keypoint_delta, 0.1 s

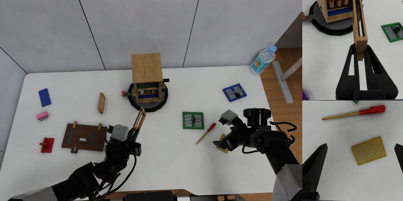R 281 783 213, -28 90 32, 81 4 59, 93. L -62 708 212, 39 41 82, 92 -17 -35, 12. Camera 879, -1 91 42, 100 1 0

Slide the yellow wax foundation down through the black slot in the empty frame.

R497507513519513463510509488 L502501500487504504509500496
